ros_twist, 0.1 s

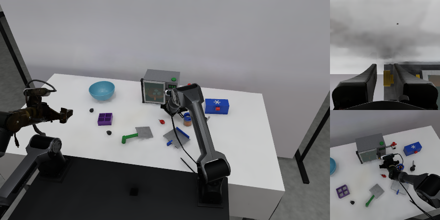R 522 -104 28, 78 0 -63, -1 100 0, 23. L 113 295 294, 85 -8 -52, 10 100 -1, 99. Camera -498 -229 888, 75 13 -65, 18 -98 0

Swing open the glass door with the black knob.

right_twist: {linear: {x: 0.000, y: 0.000, z: 0.000}, angular: {x: 0.00, y: 0.00, z: 0.00}}
right_gripper: {position: 0.024}
left_twist: {linear: {x: 0.000, y: 0.000, z: 0.000}, angular: {x: 0.00, y: 0.00, z: 0.00}}
left_gripper: {position: 0.099}
